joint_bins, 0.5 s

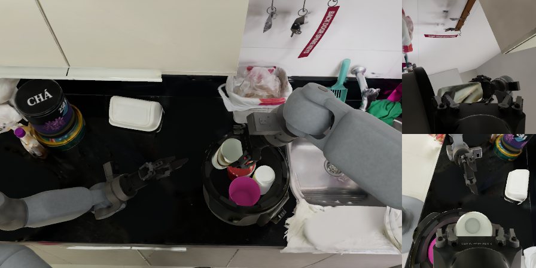R joints -92 -56 70 106 78 -16 -55, 414 -52 529, 11 46 -88, 96 18 21, 65. L joints 160 29 -73 -102 -147 1 79, 415 76 477, 29 -82 50, -36 39 85, 80. Camera 29 10 1308, 49 1 -87, 5 -100 2

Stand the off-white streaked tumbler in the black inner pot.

115 84 124 93 131 104 87 110 128 128 128 128 128 128 128 201
